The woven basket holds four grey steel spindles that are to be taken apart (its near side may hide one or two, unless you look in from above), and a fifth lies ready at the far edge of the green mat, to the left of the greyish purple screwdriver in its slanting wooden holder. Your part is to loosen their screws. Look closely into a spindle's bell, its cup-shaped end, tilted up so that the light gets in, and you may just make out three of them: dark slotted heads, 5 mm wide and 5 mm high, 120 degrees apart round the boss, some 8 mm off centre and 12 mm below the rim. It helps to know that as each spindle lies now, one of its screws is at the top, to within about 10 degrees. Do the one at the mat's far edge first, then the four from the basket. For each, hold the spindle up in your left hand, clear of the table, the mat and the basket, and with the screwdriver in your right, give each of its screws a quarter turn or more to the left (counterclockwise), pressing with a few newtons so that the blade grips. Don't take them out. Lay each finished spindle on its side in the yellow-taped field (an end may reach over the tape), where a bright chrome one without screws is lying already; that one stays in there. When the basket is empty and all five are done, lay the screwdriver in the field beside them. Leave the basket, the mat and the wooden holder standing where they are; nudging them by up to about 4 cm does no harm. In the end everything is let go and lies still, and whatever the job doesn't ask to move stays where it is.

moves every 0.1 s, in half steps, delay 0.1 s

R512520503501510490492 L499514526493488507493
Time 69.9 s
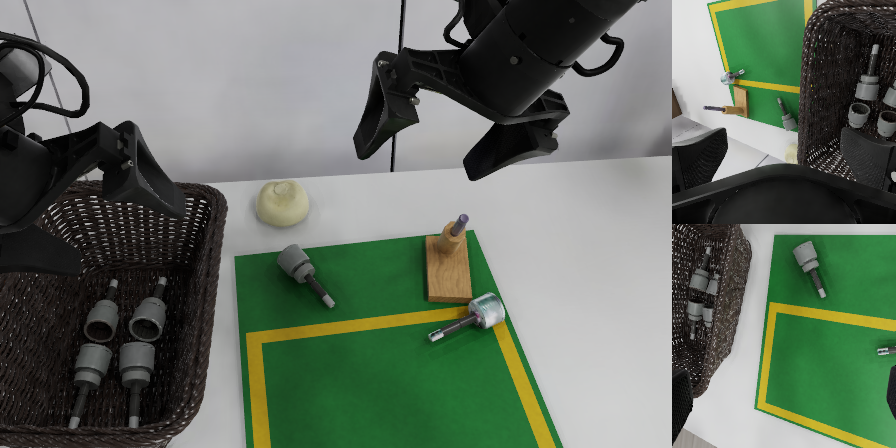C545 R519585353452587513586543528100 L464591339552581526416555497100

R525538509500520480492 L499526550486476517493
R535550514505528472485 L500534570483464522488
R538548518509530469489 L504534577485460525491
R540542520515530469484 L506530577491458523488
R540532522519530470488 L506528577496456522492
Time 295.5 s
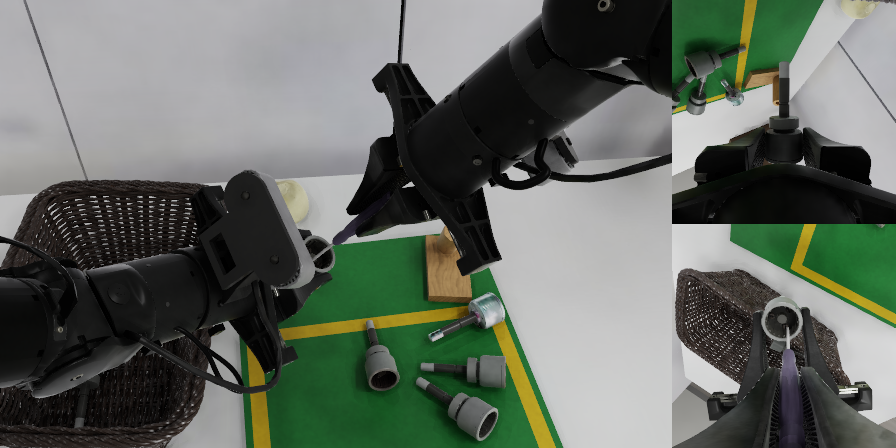C545 R508587338446582520538545419010 L498606346561548563457452577032

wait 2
R496502502500498500491
R494504503
R494506503498498500491
R491508505
R491508505 L502494500
R491508505498498500491 L502492500
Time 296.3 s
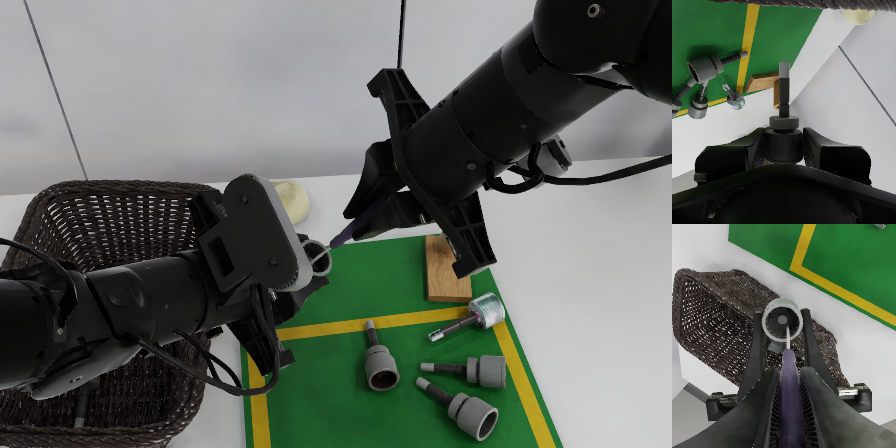C545 R507589338446582519539545420010 L497608346560549563457453577032

R493506505 L504490500
R495504506 L506490501
R498502504 L508490499
R498502504 L508490499
R498502504 L508490499
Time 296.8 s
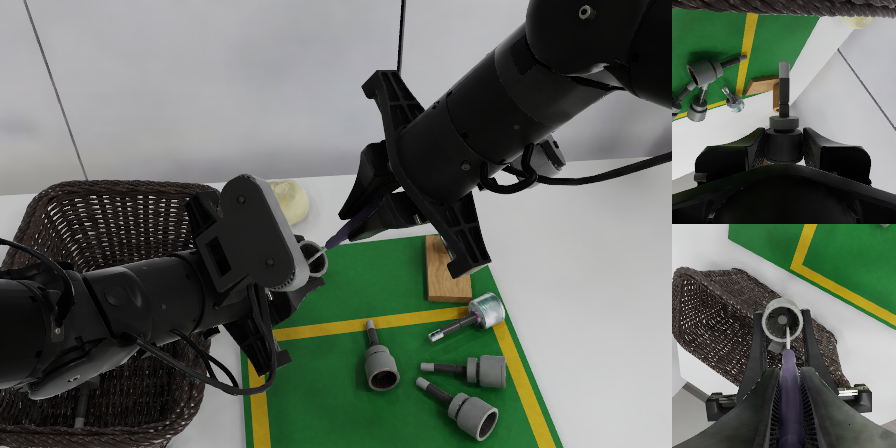C545 R506589339446582519540545420010 L497608347559549563457453577032

L508490499
L508490499
L508492497
L508492499
L508492499
R500502500525460489491 L506492499
R500502498553420480491 L506492499
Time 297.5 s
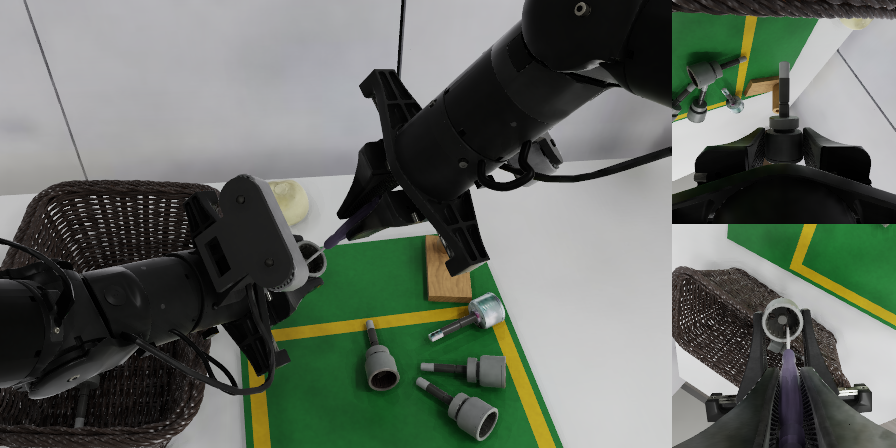C545 R506589339446582518544546422010 L497608347559550564457453577032

R500502498574390472491 L506492499
R500502498580378469491 L506494499
R500504498582376469491 L506494499
R502504496582376469491 L506494499
R502504498582376469491 L504494498
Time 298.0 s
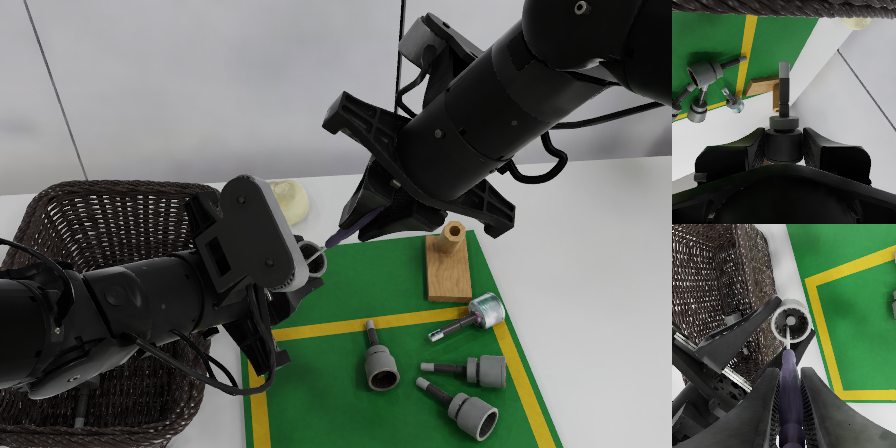C545 R506589340447583518585550519010 L497608347559550563457453577032

R502504498582376469491 L504494498
R502504498582374469491 L504494500
R502504498582376469491 L504494500
R502504498584376469491 L502494500
R500504500584376469491 L502494500
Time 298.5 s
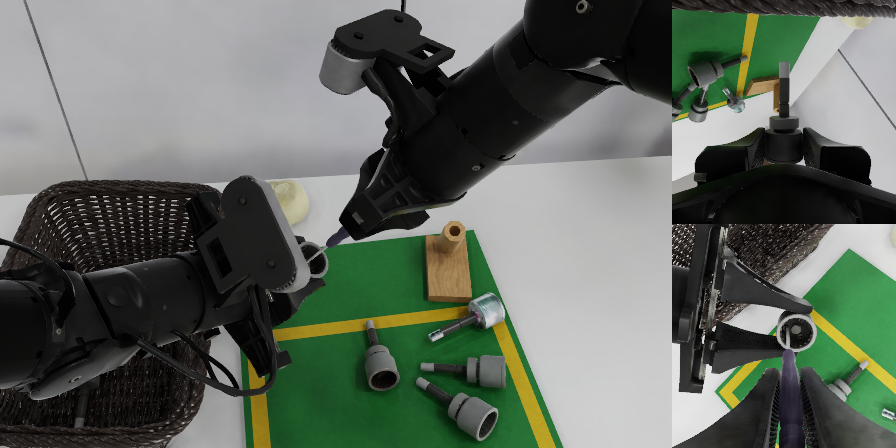C545 R506589340447583518535501594010 L497608346559550563457453577032

R500504500557416478491 L502496500
R502504500529456489491 L502496500
R502504500508488497491 L502496500
R502504500 L502496500
R500504498 L502496500
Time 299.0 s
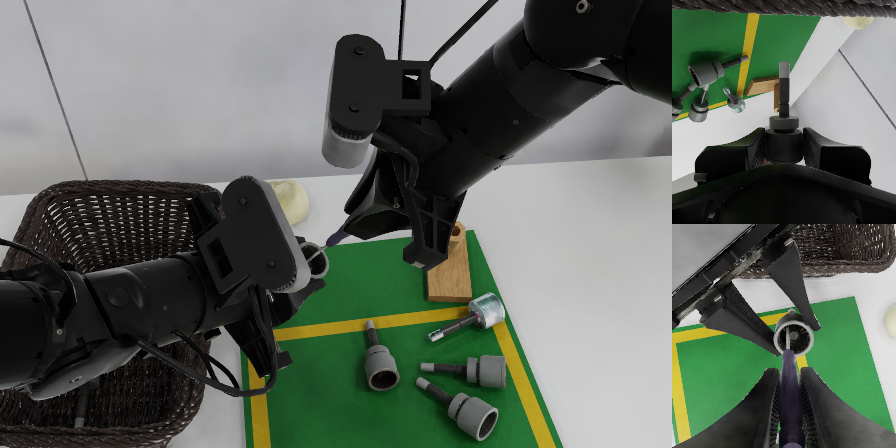C545 R506589340447583519506482598010 L497608346559550563457453577032

R500504498 L502496500
R502504500
R502504500
R517484494
R530464487
R540446480
R545434479 L492504503
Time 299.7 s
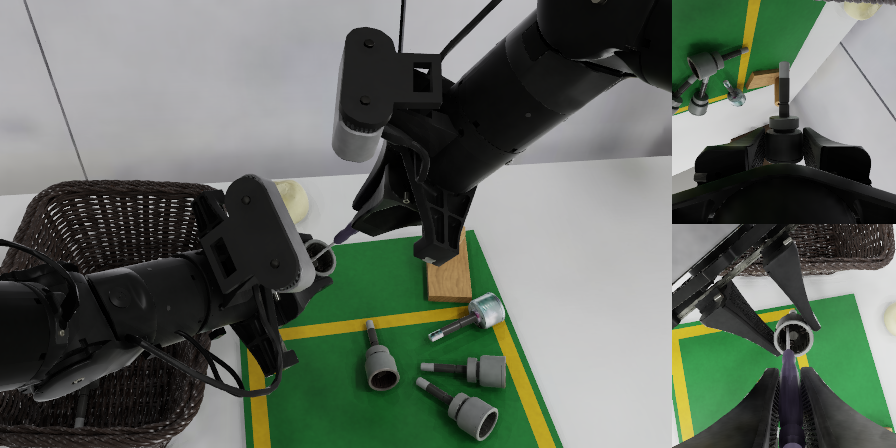C545 R509586340448583518507483598010 L500605346563546563458452577032

R559432480500500504491 L478526522496492516490
R570434482499500508491 L466552538493486529490
R574432484501500510491 L459572546489484541490
R578438490504500521491 L453596547483482548490
R579448495507500527491 L447610544478480552490
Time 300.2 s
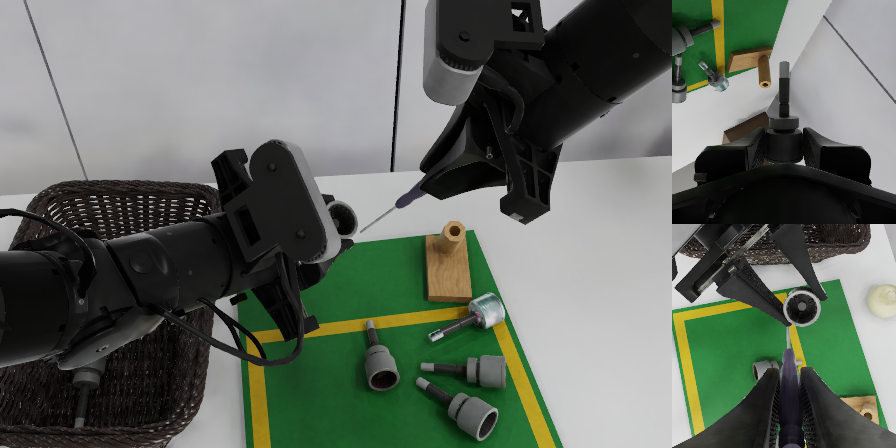C545 R524576340443580519510484598010 L502601353557547567462442573032

R570458502511502529491 L452608533477482548490
R568460503515504532491 L453608527474484551490
R568458501519506532491 L453608523472486553490
R553460498517506526491 L452600515473488547490
R553456498523508525491 L451604505468490549490
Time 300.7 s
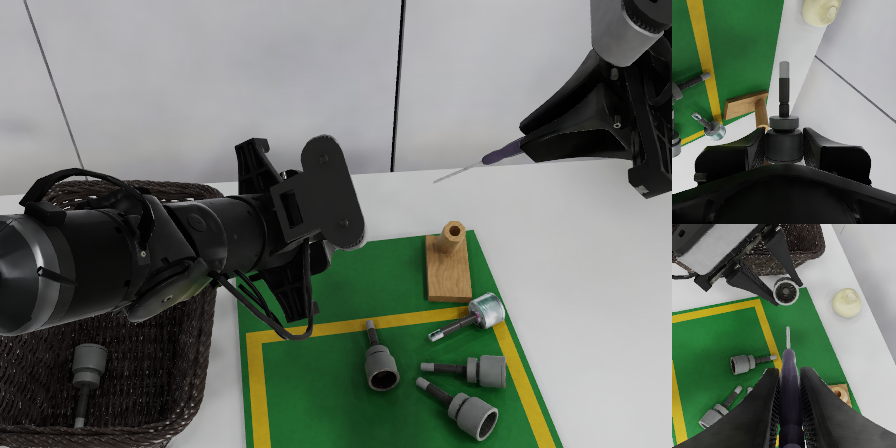C545 R540571345431566531520476595010 L501609359541562567474438574032

R559452498527510525491 L454608499464492550490
R545458495524506521491 L456600493467492543490
R547454495526508519491 L458602481463496544490
R553452496530512519491 L459602473461500548490
R539458492525510515491 L458592475463498542490
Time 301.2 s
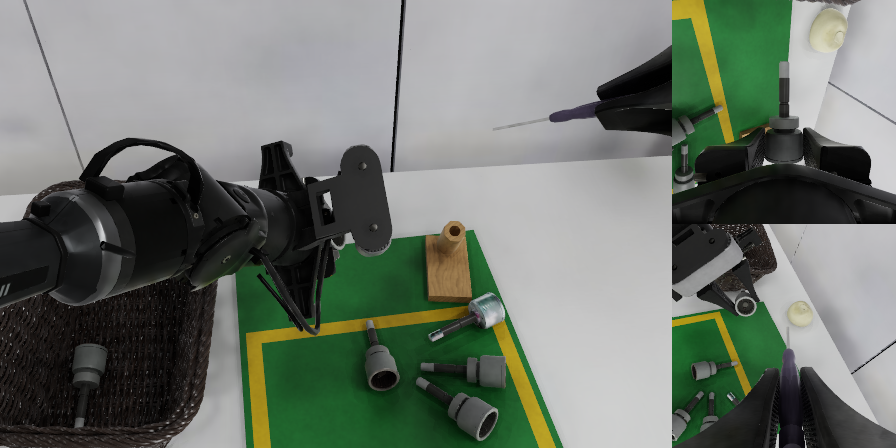C545 R551567348428552546531466589010 L501615360529575560487441580032

R515466488515504510491 L460594463459502542490
R496476483507498507491 L463596456455504543490
R490480483504496504491 L466600442451510547490
R490482481504496504491 L469604432447514546490
R490482481 L467608438453512539490
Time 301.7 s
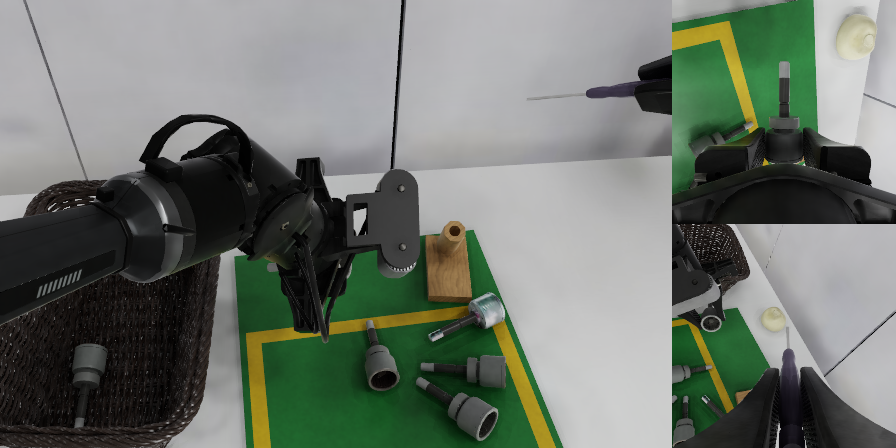C545 R554564348428547550535462586010 L503622356518588545505454589032

R492484485 L463606448460506532490
R495490491 L458602457469502525490
R496496496 L458592463472498521490
R498500496 L457582467474498519490
R498500496 L455578471476496519490
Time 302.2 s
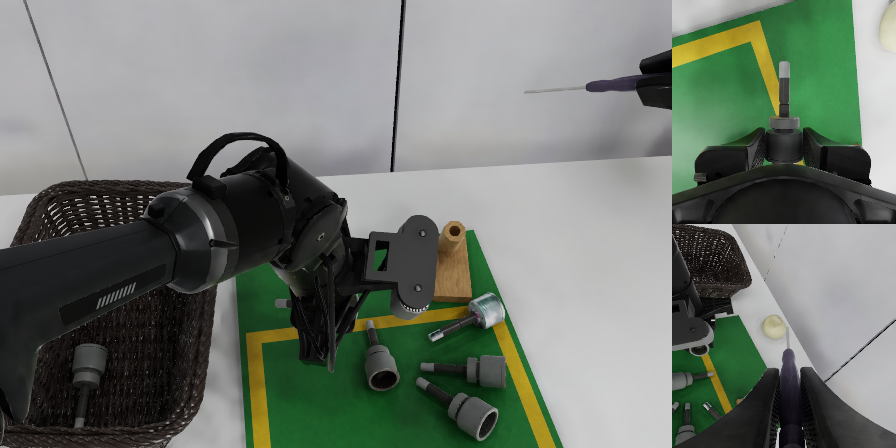C545 R553562347427546551535461585010 L504631352514593535513463592032

L455574471478496518490
L455572473480494518490
L455572473480494518490
L455576473480494516490
L453572473480494516490
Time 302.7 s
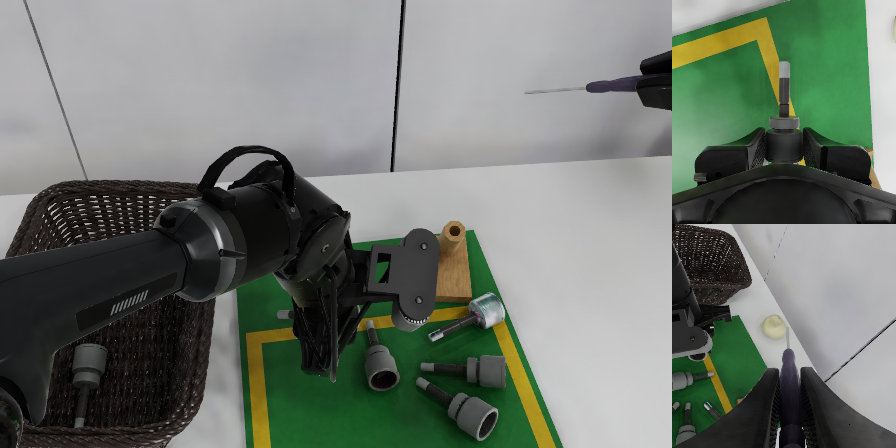C545 R553562347427546551535461585010 L504634351514593534514464592032

L453566473482494518490
L450562474480494518490
L450560474480494518490
L451558472480494518490
L450556474482494518490
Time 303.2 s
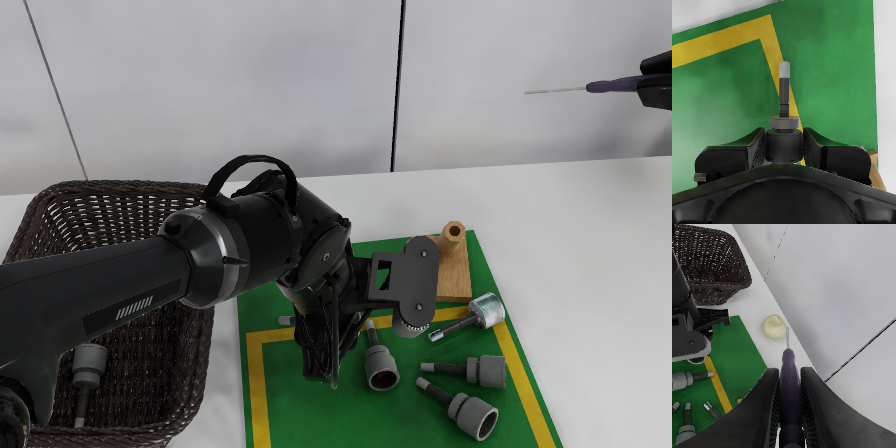C545 R553562347427546551535461585010 L504636351513593533514465593032

L454548477484494516490
L466534482487496513490
L477518491493498507490
L488506497
L492504497
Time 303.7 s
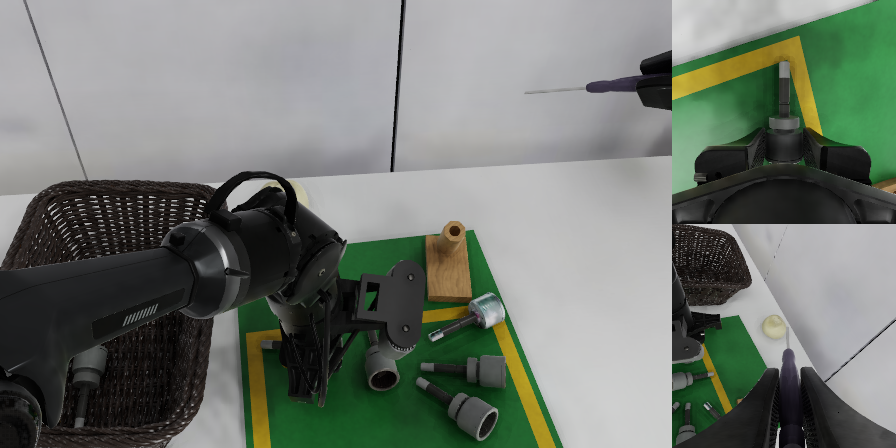C545 R553562347427546551535461585010 L500641348507596528514472595032

L494504497
L496504498
L498504498
L498504498
L498504498
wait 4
L498502498498498500514
L500502498498498500511
L500502500500498500509
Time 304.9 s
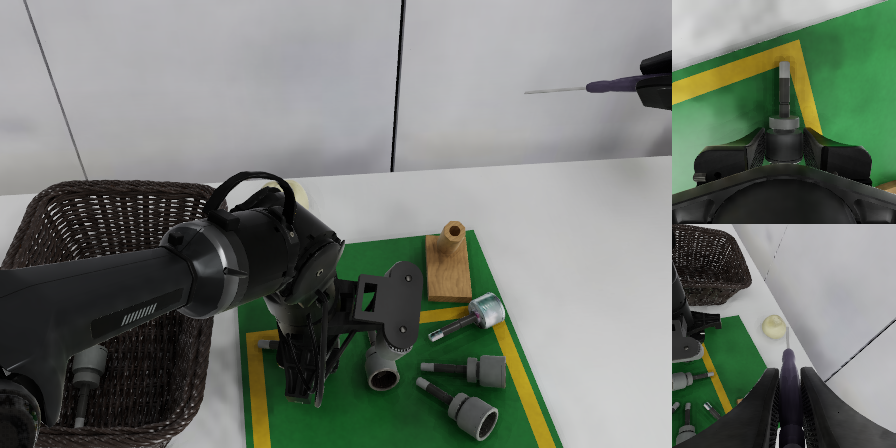C545 R553562347427546551535461585010 L498643347506596526514473595042

L506496503
L508492505
L508492505
L505468507
L503442506502498496500
L489420509503486494500
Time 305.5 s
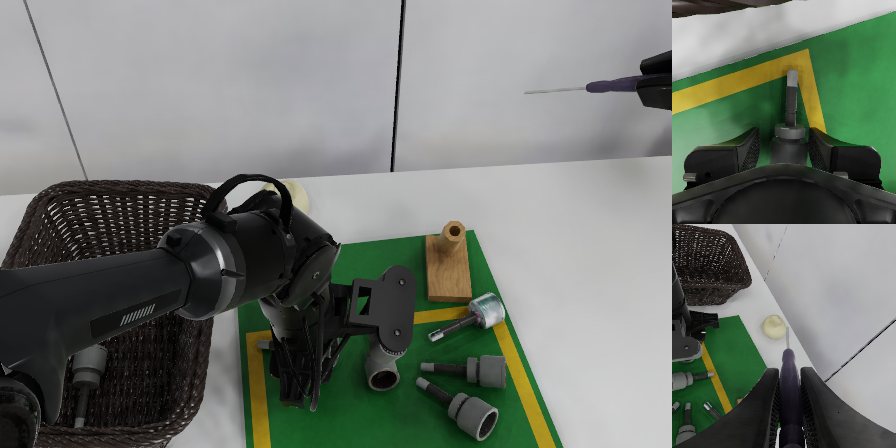C545 R553562347427546551535461585010 L498642347505597526513474596042

L475404511503474492500
L479424510503476492500
L469430511503468490500
L461430510503462490500
L451426507503456488500
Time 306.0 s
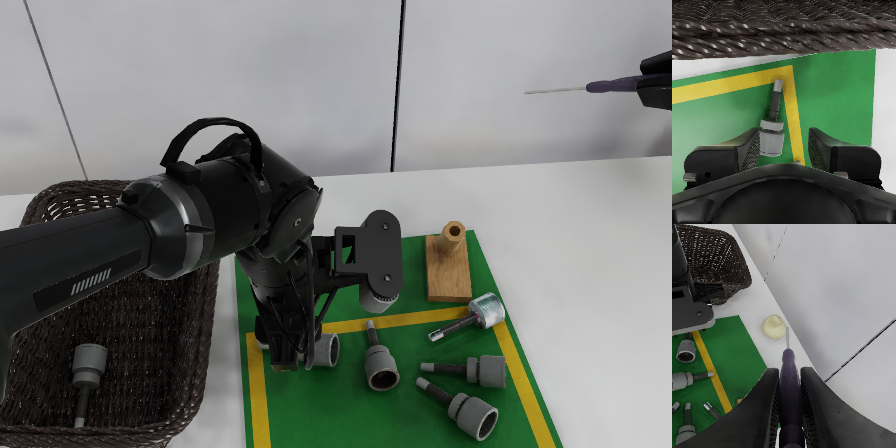C545 R553562347427546551535461585010 L492627349504596528491472596042

L445424504503452488500
L441430502503452490500
L440434499503452490500
L440444497503452492500
L438450497501450492500
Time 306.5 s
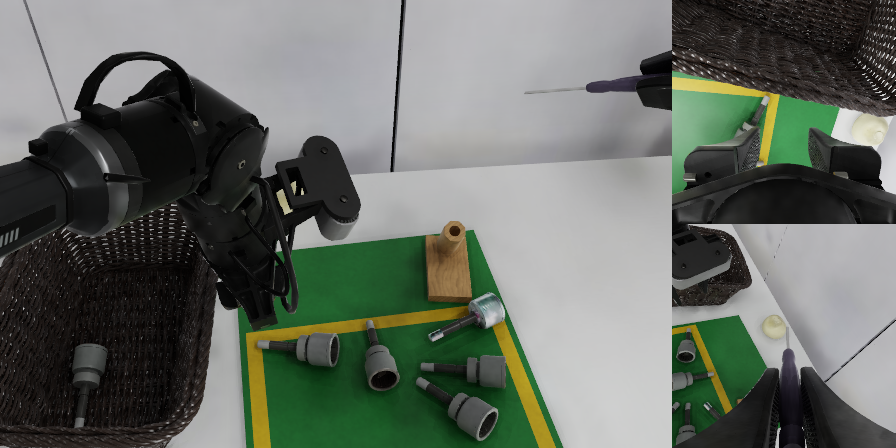C545 R553562347427546551535461585010 L481615350500595531458472586042

L438458495501450492505
L438464493501450492505
R475516503484498498491 L439470491503452492500
R455532511468496495491 L439474491503452492500
R438544519459498491491 L441478491503452494500
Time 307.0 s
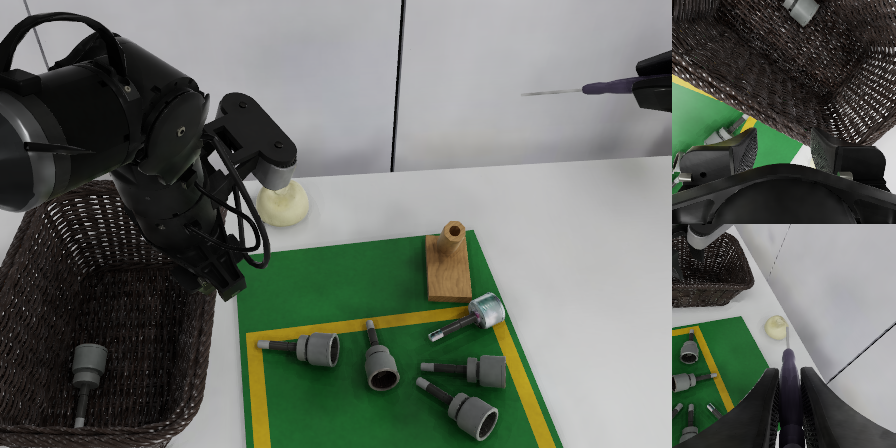C545 R550563346426548546532466588010 L470610349495595530432474569047

R436554529455502487491 L443480492503452494500
R458542532469506487491 L458484493502466496500
R460538538475512485491 L461488492502470496500
R451538545478516481491 L461488492502470496500
R450536549482518482491 L461488492502470496500
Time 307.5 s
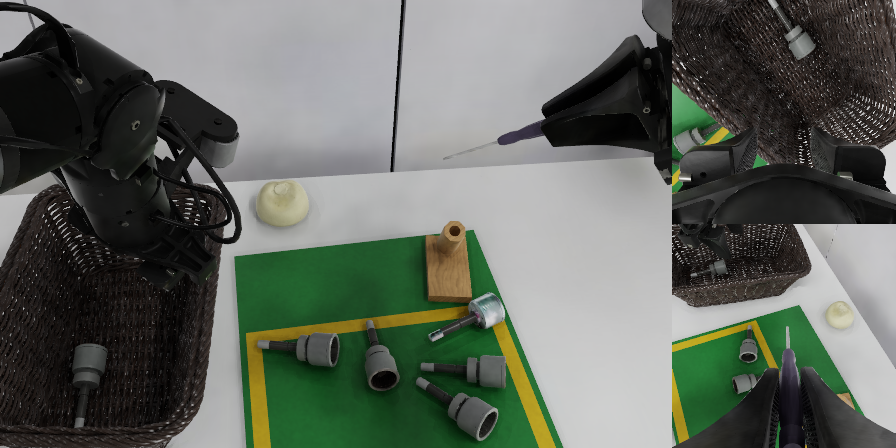C545 R536572345428564525525491596010 L462609347490595529416476549047

R446536556488522481491 L461490492502468498500
R441532562494524481491 L461490490502468498500
R432530571498528482491 L459492489502466498500
R455518576507528487491 L471490493502478498500
R451512577515530490491 L469492493504478498500
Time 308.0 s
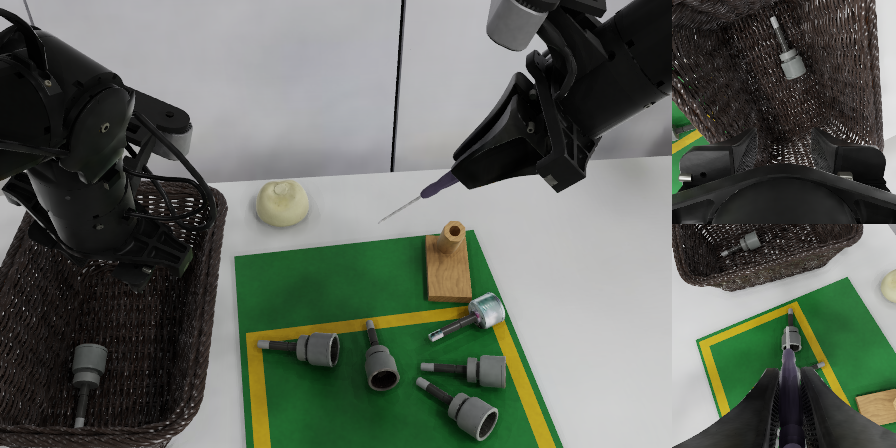C545 R522580342438578509524509597010 L455609346485595526407478529047

R437508578519530492491 L467492490504476498500
R425508580519530492491 L465494490504472498500
R437502582523528496491 L472492495504478500500
R445496578526528501491 L476490495504482500500
R447492577530526503491 L479490494504484500500
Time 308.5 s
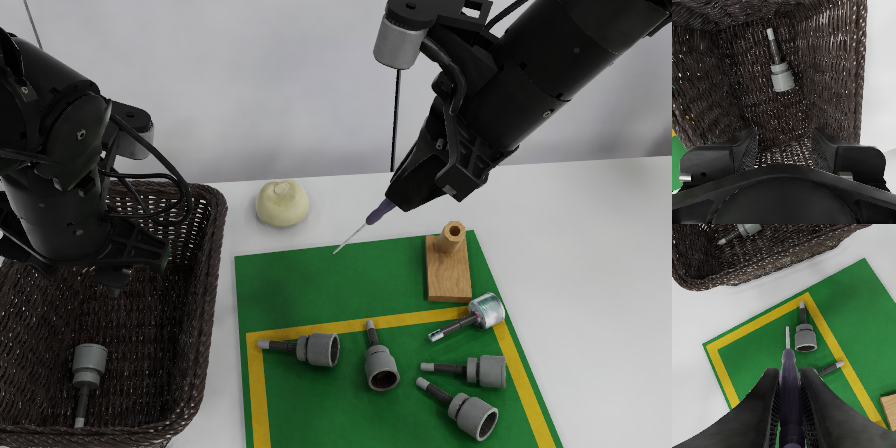C545 R513584342447585506530512595010 L450610344482595525404478515047

R445488576532524505491 L479492494502484500500
R447486577531522507491 L481492494502486500500
R454484575531522509491 L483492494502488500500
R457482576531520509491 L485492494502490500500
R460480574531520511491 L487492494502492500500
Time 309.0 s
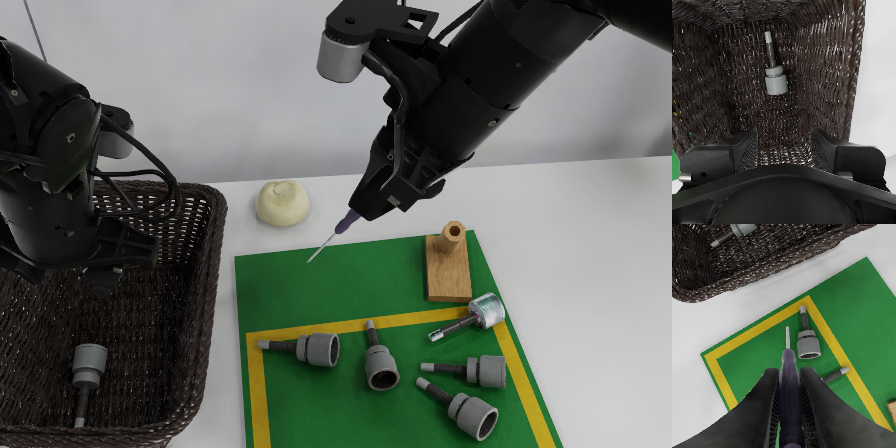C545 R507586342451587508534511593010 L447610344480595524403478505047

R460480574533518512491 L486492496502492500500
R458478574533518512491 L486490496502494500500
R458478574533518512491 L486490496502494502500
R462476574531518513491 L488490497
R468476573531516513491 L492490497
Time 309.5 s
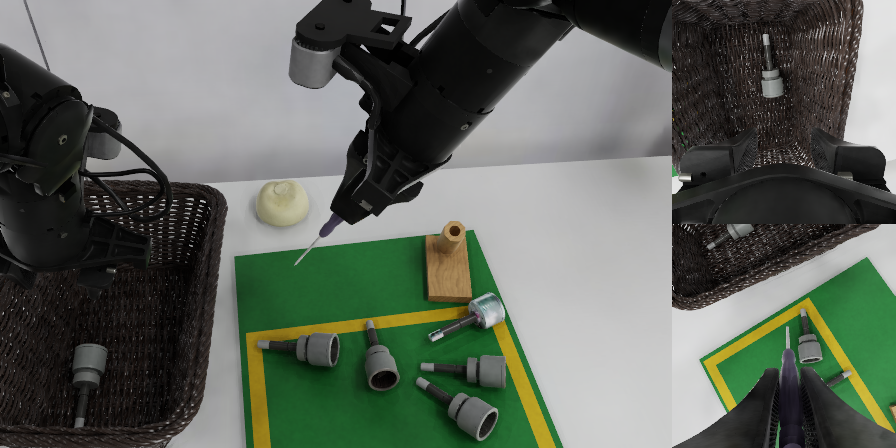C545 R504587342453588509536510593010 L445610343479595523402478502047

R472476573532516516491 L494490497
R472476571532514516491 L494490497
R472476571532514516491 L494490497
R474476570531514515491 L496492498
R475476566529514513491 L498494500
